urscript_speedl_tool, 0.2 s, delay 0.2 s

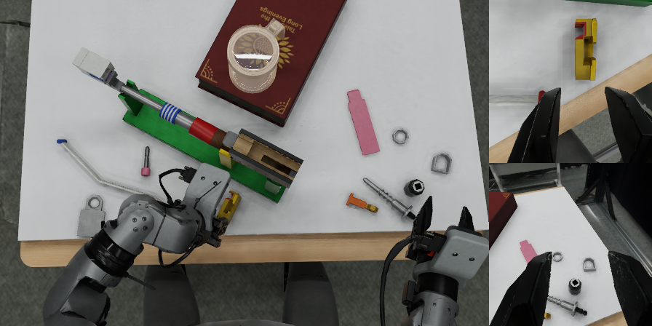R 271 740 74, 29 34 90, 95 0 -31, 44. L -51 895 74, 27 95 17, 89 -18 -43, 34. Camera 952, 0 98 18, 100 0 0

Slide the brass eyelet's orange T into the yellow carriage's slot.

speedl(in_tool([0.000, 0.000, 0.000, 0.00, 0.00, 0.00]), a=5) # right
rq_move(117) # right
speedl(in_tool([0.001, 0.006, 0.066, -0.01, 0.00, 0.00]), a=5) # left
rq_move(148) # left
